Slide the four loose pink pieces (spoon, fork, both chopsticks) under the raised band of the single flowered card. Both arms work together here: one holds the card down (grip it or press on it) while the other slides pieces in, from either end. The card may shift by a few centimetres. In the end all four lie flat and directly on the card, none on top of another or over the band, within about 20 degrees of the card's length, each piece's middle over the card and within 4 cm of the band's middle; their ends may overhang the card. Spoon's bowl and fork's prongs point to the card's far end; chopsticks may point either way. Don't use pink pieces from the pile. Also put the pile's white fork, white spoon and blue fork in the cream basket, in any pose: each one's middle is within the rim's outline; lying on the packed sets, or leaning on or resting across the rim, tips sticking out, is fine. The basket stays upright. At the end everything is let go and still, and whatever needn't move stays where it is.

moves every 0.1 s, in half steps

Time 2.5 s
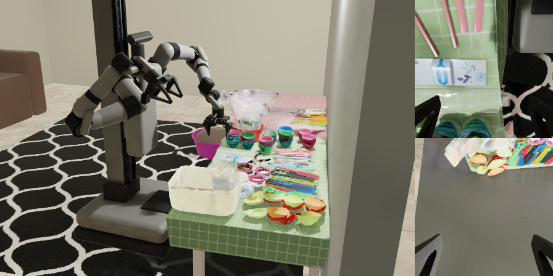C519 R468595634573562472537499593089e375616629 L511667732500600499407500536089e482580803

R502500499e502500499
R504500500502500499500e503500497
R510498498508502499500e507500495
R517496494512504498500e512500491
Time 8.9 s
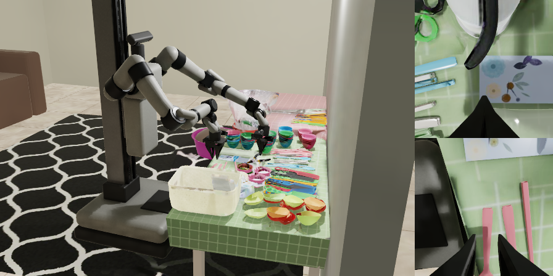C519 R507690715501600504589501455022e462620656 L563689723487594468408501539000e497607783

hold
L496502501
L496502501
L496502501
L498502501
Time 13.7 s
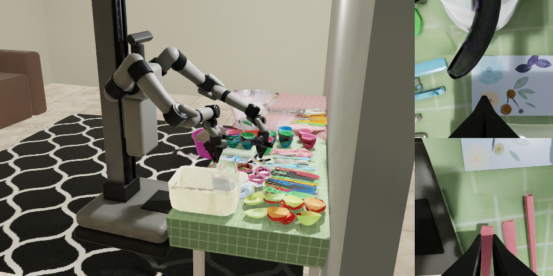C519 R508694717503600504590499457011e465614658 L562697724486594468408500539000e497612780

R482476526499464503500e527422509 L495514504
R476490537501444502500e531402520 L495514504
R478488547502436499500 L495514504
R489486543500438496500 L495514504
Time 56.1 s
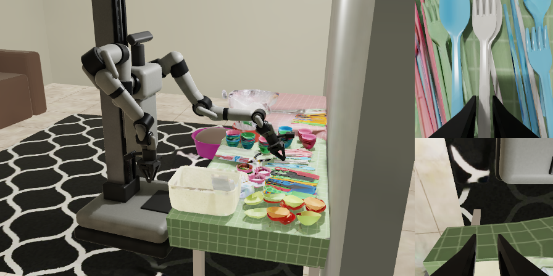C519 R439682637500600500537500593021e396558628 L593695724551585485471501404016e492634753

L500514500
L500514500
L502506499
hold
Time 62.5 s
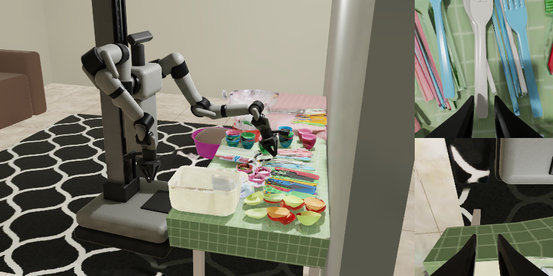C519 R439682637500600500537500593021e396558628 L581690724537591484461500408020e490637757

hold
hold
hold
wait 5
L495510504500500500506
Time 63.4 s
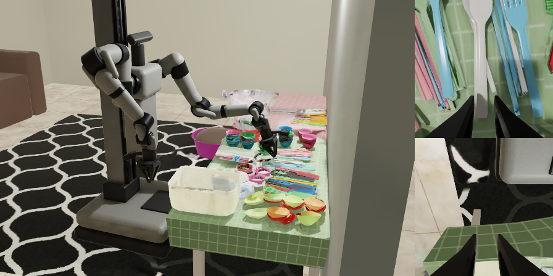C519 R439682637500600500537500593021e396558628 L581691724537592484461500408021e490637757

L492518507500498500506
L490518508
L498514505
L503508503
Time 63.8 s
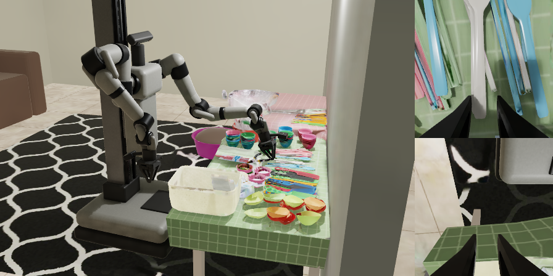C519 R439682637500600500537500593021e396558628 L580694724537591484461500408025e489639758

L504508505
L500512506
L499510503
L501510502
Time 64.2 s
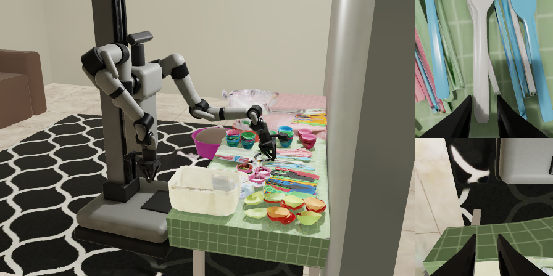C519 R439682637500600500537500593021e396558628 L580696725538591484461500408025e489639758

L501512502
L499512503
L500504500
hold
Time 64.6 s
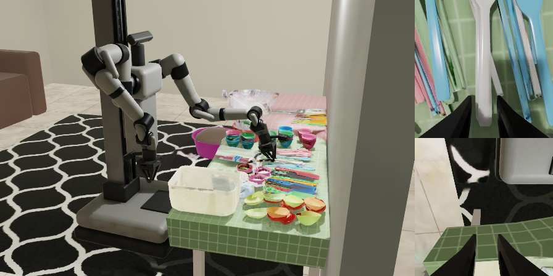C519 R439682637500600500537500593021e396558628 L580697726538591485462501408025e489639758

hold
hold
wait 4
L500502500500500500495
L500502500500500500495
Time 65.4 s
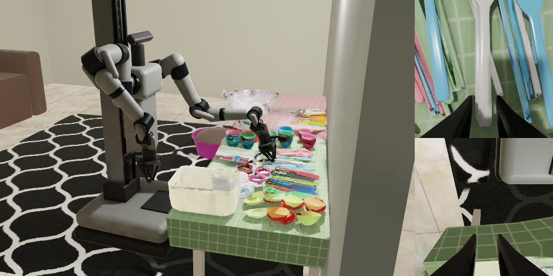C519 R439682637500600500537500593021e396558628 L580697725538591485461500408023e489639758

L500502500500500500493
L499502503500500500493
L499502503500500500493
L501500502500500500494
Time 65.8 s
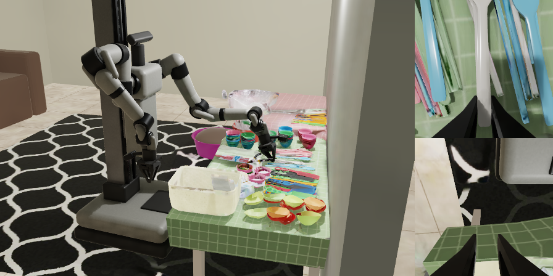C519 R439682637500600500537500593021e396558628 L580697725537591484461500408013e489639758

L501500502500500500495
L501500502500500500495
L501500502500500500495
L501502502500500500495
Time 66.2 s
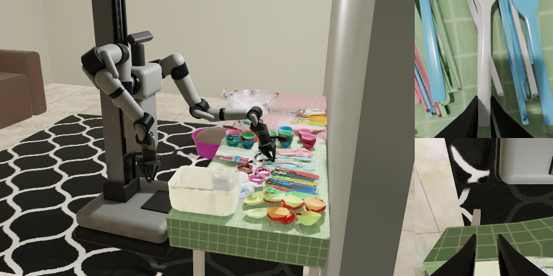C519 R439682637500600500537500593021e396558628 L580697725537591484461499408011e489639758

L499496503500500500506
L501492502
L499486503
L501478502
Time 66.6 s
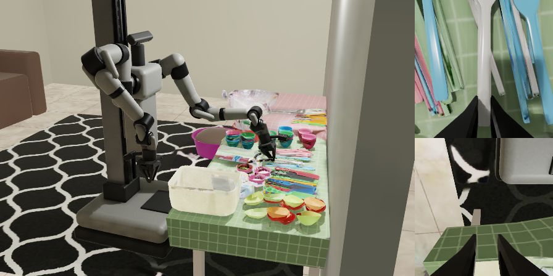C519 R439682637500600500537500593021e396558628 L580696725537591484461500408011e489639758

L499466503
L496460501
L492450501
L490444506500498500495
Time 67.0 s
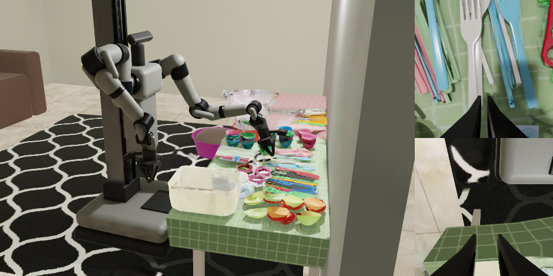C519 R439682637500600500537500593021e396558628 L578689724537591482459499409003e488639759

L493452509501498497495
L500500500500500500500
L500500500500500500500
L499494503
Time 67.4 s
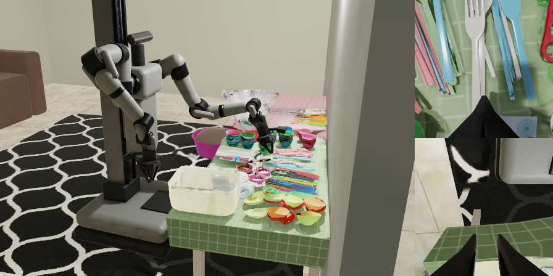C519 R439682637500600500537500593021e396558628 L577687725536592483460499408000e488639759

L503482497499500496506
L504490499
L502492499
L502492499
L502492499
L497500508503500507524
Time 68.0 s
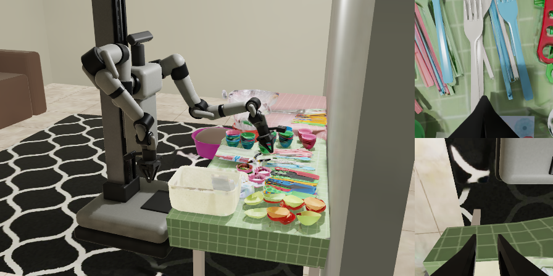C519 R439682637500600500537500593021e396558628 L577686725536592483460499408004e488639759

L489506515508498516524
L483512524514498525516
L481514522513500529500
L489506515509500522500
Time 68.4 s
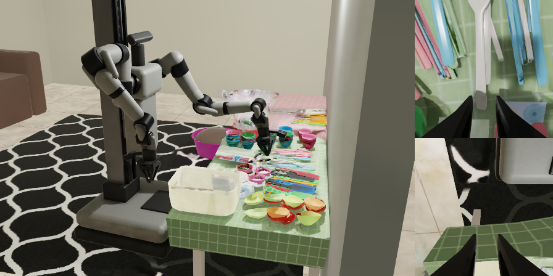C519 R439682637500600500537500593021e396558628 L573691729519598491461499408023e493633758

L496496512507498512500
L500494504504500505500
hold
L501496497
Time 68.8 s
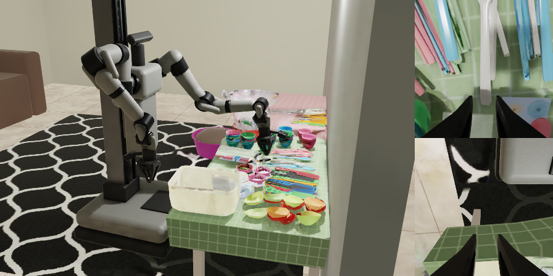C519 R439682637500600500537500593021e396558628 L573691730515599493461500408023e495629757

L502496499
L502496499
L501496497
L501496497
L502496499
L502496499
L502496499
L502496499
L502496499
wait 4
L499508498500498500500
L499514496
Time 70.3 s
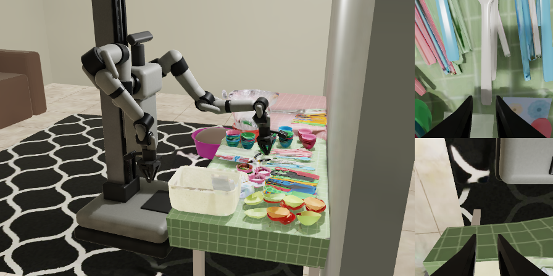C519 R439682637500600500537500593021e396558628 L573691730515599494461500408023e496629757

L497516499
L500514500
L501514502
L501514502
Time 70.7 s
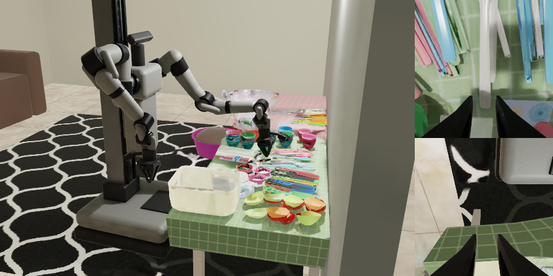C519 R439682637500600500537500593021e396558628 L573693730515599494461500408023e495629756

L502514499
L501512502
L500510500
L502510499e505492507
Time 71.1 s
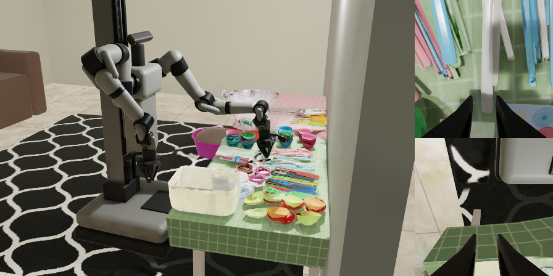C519 R439682637500600500537500593021e396558628 L573695730515599493461500408023e495629756

L500510500e505492507
L499504503
L507496508
L506498504
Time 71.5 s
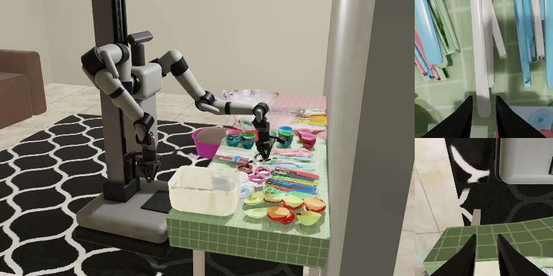C519 R439682637500600500537500593021e396558628 L571696729514599493461498408023e496629757

L506498504
L504500505
L504500505
L504500505
L504500505
L503500503
L503500503
L501500504
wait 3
L501500504500498500495
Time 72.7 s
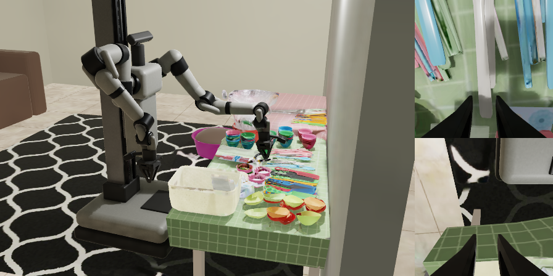C519 R439682637500600500537500593021e396558628 L572696729514599493461499408023e496629757

L501502502500498500495
L501500502500500500492
L500502500500500500492
L500502500500500500493
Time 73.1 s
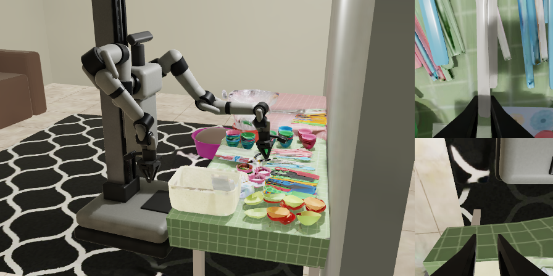C519 R439682637500600500537500593021e396558628 L572696729514599493461499408012e496629757

L499502498500500500495
L499502498498500501495
L499502498498500501495
L500502500500500500506
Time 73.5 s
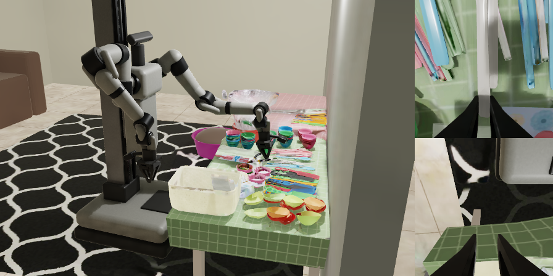C519 R439682637500600500537500593021e396558628 L572696729514599493461499408011e496629757

hold
hold
hold
L499496498497500499500
L499492498497500497500
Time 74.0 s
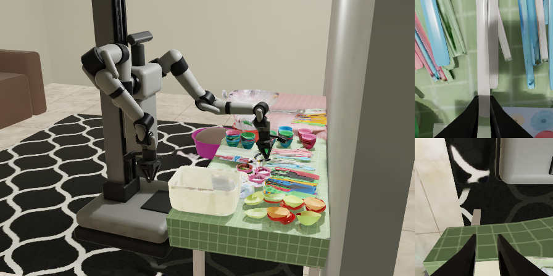C519 R439682637500600500537500593021e396558628 L573695729516598493461500408011e495629757

L500482500497500493500
L498482501496498491500
L495474504496498489500
L494466500496500489500
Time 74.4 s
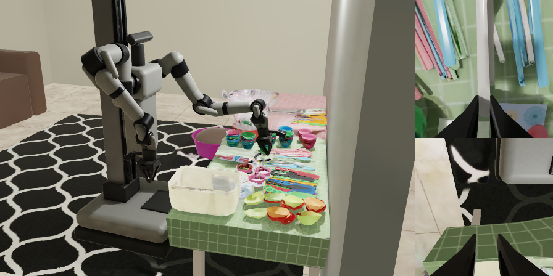C519 R439682637500600500537500593021e396558628 L574689728524597490462500408011e492634759

L496456500495500487500
L496452501494500485500
L496462501495500487500
L495476504497500493500
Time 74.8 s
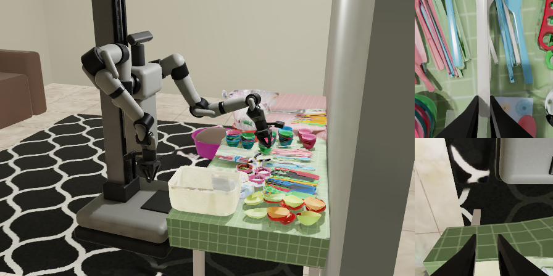C519 R439682637500600500537500593021e396558628 L574681728533593486461500408011e488639762

L494490502
L497496503
L497498503
hold
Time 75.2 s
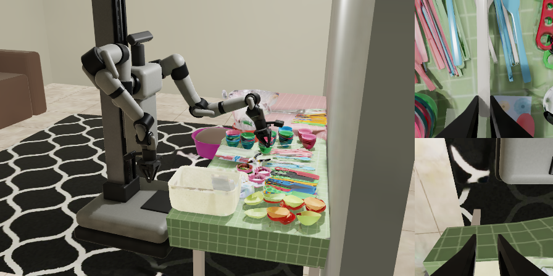C519 R439682637500600500537500593021e396558628 L573680728534593485461499408011e488639762

hold
hold
hold
hold
hold
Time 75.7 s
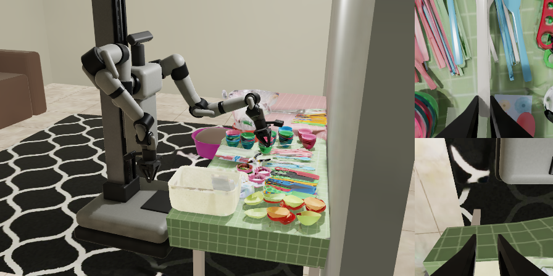C519 R439682637500600500537500593021e396558628 L573680728534593485461500408011e488639763

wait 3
L495494487499504496500
L490488474495508493500
L479474446491520488500
L469466424489528483500
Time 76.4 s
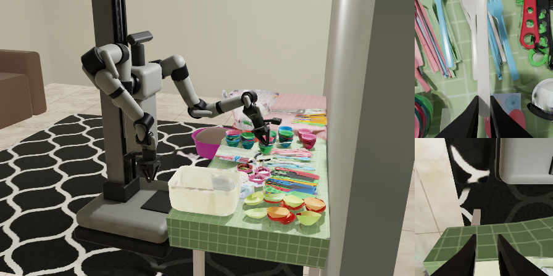C519 R439682637500600500537500593021e396558628 L570675722539590480454500411011e486641765

L457462411488532479500
L455464412485534478500
L444474417495546491500
L440478427508558503500e539440545
